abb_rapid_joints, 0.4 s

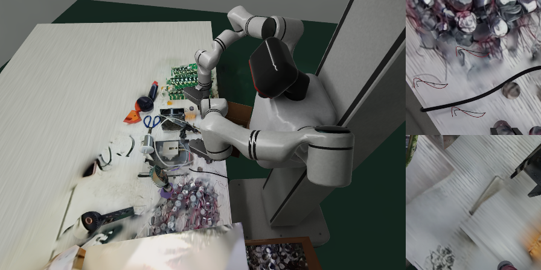R joints 20 70 -131 -99 -118 -70 171, 238 -327 31, 1 0 -100, 74 -68 1, 23. L joints -90 -121 152 60 104 69 -327, 223 -61 29, 0 0 -100, 84 -54 1, 23. Camera 265 493 924, -2 -61 -79, -100 3 0
T_ROB_R: MoveAbsJ [20.5,69.6,-131.0,-98.8,-117.6,-70.3,171.2], vmax, fine, tool0;
T_ROB_R: g_MoveTo 23.1;
T_ROB_L: MoveAbsJ [-90.3,-121.3,152.1,60.5,103.5,68.8,-326.9], vmax, fine, tool0;
T_ROB_L: g_MoveTo 23.3;

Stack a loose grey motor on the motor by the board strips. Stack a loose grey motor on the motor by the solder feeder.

T_ROB_R: MoveAbsJ [20.3,69.8,-131.1,-98.4,-117.6,-70.1,170.9], vmax, fine, tool0;
T_ROB_R: g_MoveTo 0.0;
T_ROB_L: MoveAbsJ [-90.3,-121.4,152.2,60.1,103.5,68.7,-326.6], vmax, fine, tool0;
T_ROB_L: g_MoveTo 0.0;
